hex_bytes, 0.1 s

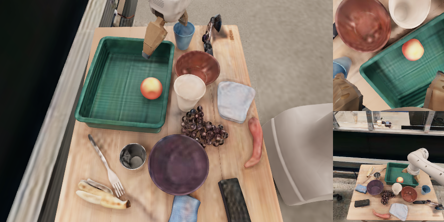R -1 452 461, -6 100 -3, -63 -7 -78, 145. Camera 623, 0 89 46, 100 0 0

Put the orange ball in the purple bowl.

7F98BB87881281D6B6000
